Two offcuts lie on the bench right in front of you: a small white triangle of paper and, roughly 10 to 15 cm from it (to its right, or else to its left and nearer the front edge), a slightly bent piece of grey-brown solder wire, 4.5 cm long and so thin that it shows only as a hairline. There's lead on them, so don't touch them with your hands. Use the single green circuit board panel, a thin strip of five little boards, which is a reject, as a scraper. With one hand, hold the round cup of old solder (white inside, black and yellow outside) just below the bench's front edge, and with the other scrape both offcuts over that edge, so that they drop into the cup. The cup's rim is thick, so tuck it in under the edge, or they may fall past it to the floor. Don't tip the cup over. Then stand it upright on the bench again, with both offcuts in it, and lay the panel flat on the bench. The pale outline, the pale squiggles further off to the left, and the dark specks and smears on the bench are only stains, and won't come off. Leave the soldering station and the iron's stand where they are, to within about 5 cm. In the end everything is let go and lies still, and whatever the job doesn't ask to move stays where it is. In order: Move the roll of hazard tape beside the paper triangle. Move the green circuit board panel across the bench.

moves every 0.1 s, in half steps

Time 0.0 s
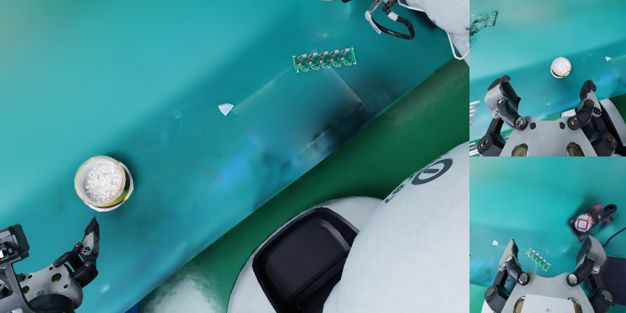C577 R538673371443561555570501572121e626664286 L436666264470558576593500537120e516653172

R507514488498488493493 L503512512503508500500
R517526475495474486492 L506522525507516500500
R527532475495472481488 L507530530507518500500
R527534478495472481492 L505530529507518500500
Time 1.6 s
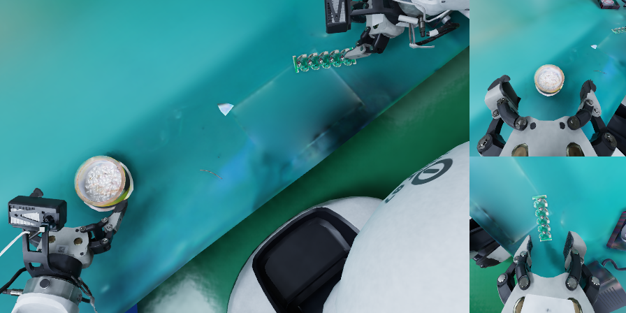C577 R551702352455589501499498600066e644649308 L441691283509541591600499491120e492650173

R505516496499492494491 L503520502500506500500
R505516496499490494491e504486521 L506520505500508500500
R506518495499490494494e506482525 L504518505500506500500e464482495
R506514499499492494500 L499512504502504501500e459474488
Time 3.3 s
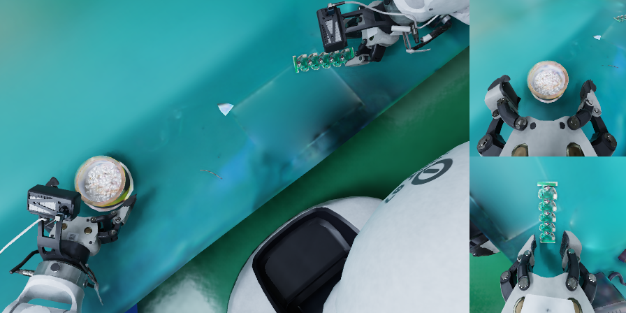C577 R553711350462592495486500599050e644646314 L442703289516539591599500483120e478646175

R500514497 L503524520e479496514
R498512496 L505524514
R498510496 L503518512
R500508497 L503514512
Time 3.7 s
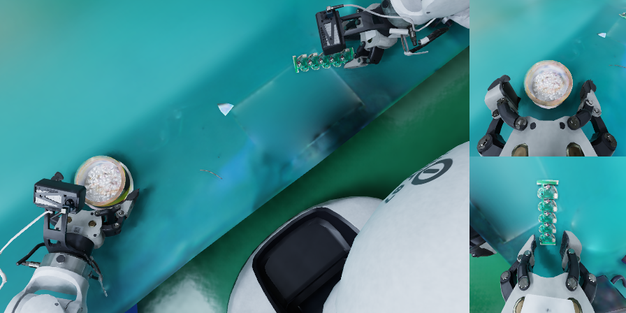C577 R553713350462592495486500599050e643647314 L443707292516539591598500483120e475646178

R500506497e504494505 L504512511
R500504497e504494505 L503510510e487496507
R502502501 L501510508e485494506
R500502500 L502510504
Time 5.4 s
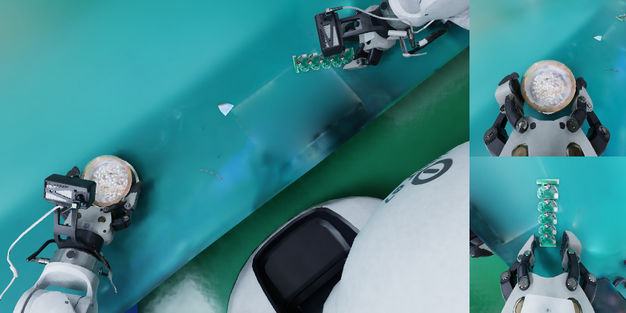C577 R552715350461592494486500599048e644647314 L448704293516540591599500483095e476644175

R501500498500500500488 L561476473
R502500501500500500493 L557490471
R502500501500500500489 L556492473
R502500501500500500490 L560496471
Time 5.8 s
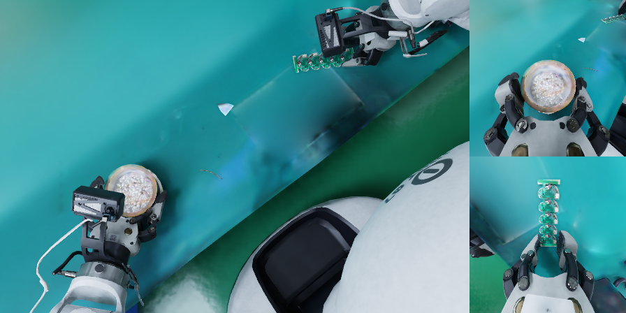C577 R552714350461592494486500599034e644646314 L459703287516539591599500483095e480641166

R502500501500500500494 L566500467
R500500500500500500486 L566500467
R500500500500500500486 L564498469
R500500500500500500487 L564498469
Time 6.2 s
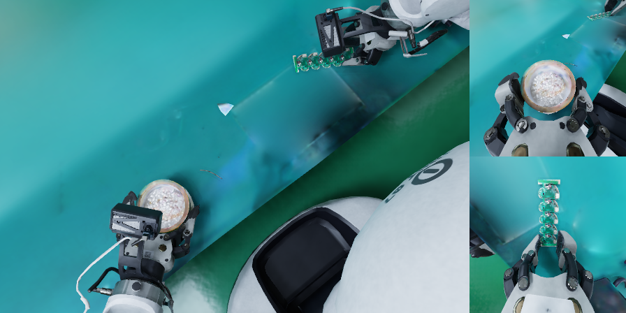C577 R552714350461592494486500599032e644646314 L473703281516540590599501483095e486638159

R500492500500500500487 L564498469
R500484500500500500487 L567498468
R497480500 L569498469
R486482499500498500490 L569500469
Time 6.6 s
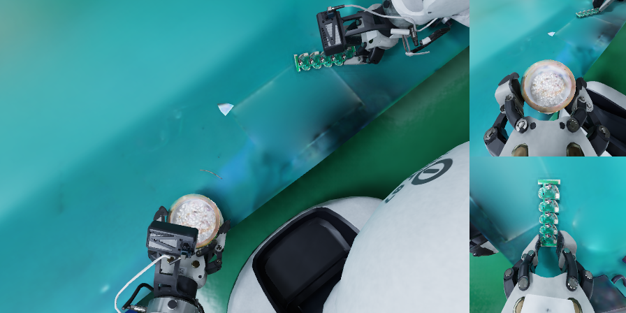C577 R553713350462592494486500599032e644646314 L484703275515540590599501483095e491634154

R476484499502496501490 L570500468
R468486496500494503490 L569498469e538482476
R463492492499494502490 L569498469e538482476
R456494492499494502490e468506518 L566498470
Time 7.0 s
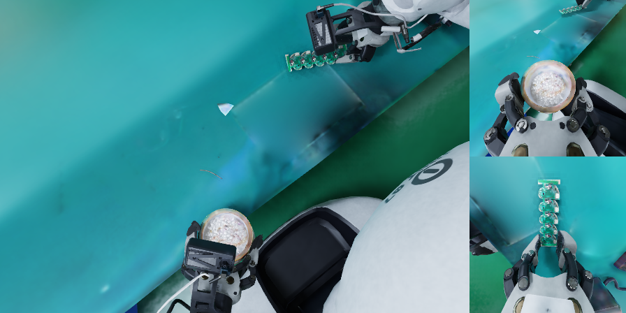C577 R547711349462592493482500598032e640647316 L498703268515540590598501483095e498630149

R452496491500492503490e467506520 L567500468
R450496492502492501490 L568510474
R449498491500492500490 L569520479
R453496492499492502490 L563522483
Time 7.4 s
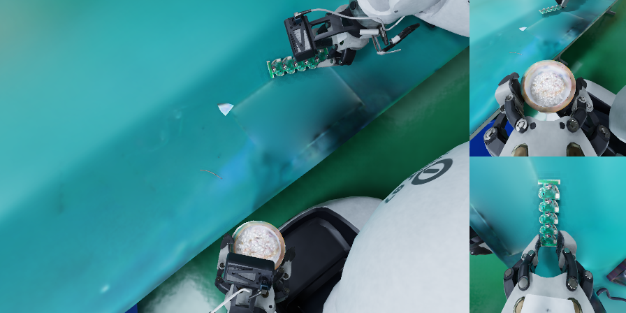C577 R539711347463592491477501597032e633649319 L512706264516539591598501483095e504629147

R455496493500494503490 L548540496
R453498492502494501490e466498522 L534556511
R453498489500492500490e465494523 L525562519
R455496493500492500490 L523562523
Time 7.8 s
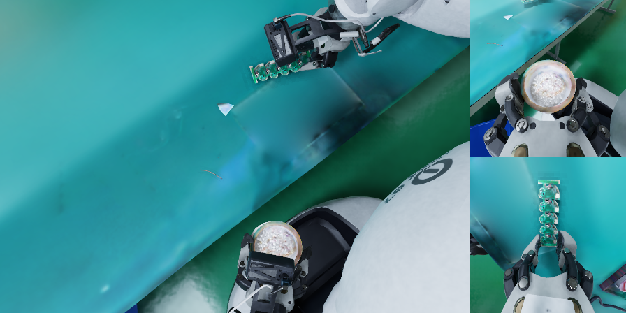C577 R532711346463592489473500596032e627649322 L518715265516540590598500483095e508635150

R452496494500492503490 L523564523
R453496492500492503490 L523564523
R452496491500492500490 L522562524
R449496491500492500490e456490522 L521564529
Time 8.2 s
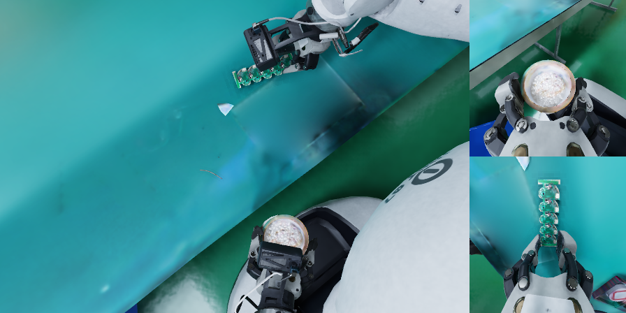C577 R522711344464592487467501594032e618650324 L524730270516540590598500483095e512644160

R453496492500492503490e465486523 L518554526
R455496493502492501490 L503530535
R453496492500492500490 L492512540
R454496490500492500490 L488504541
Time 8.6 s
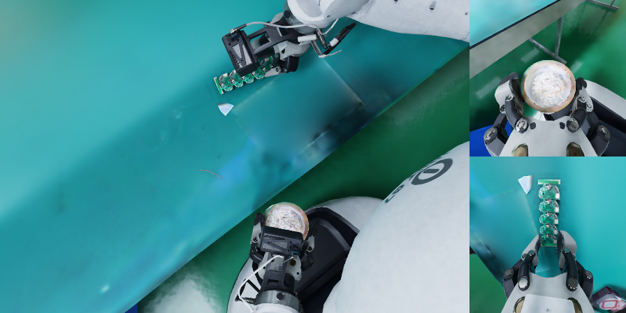C577 R513711343464592485462501593032e610649327 L524736277516540591599500483095e514650167

R472496497 L495504524
R478500496e486488515 L495500519
R480504497e486486515 L497500518
R483504499 L494498521
